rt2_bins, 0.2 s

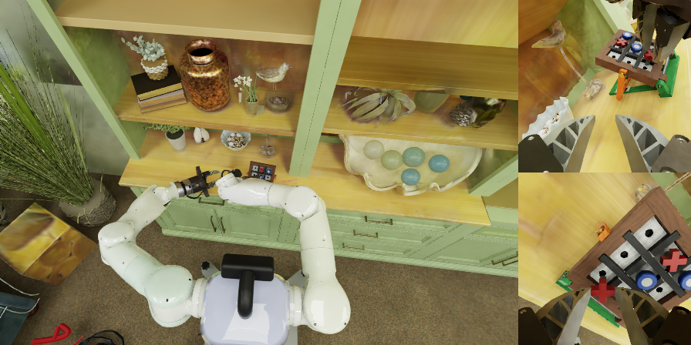R 561 41 88, 57 -21 -79, 40 -77 49, 22. L 576 197 111, 58 -78 -24, -72 -35 -60, 19. Camera -100 -33 1222, 54 3 -84, 7 -100 1

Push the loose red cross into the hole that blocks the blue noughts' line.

0 130 128 126 128 131 128 255 128 128 128 128 128 128 191
